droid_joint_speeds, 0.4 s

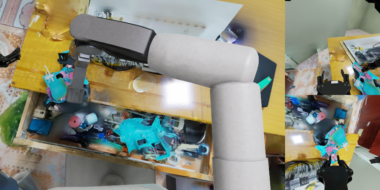R joints 95 1 -120 -70 6 -17 42, 440 135 182, 9 33 -94, 9 94 34, 23. L joints 8 20 -20 -117 1 53 -42, 469 317 239, 79 -24 -57, -30 -95 -1, 70. Camera 153 0 966, 23 -12 -97, -3 -99 12

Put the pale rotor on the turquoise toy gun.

[-0.02, 0.09, 0.18, -0.19, -0.07, 0.13, 0.14, 0.10, 0.00, 0.00, 0.00, 0.00, 0.00, 0.00, 0.00, 0.00]
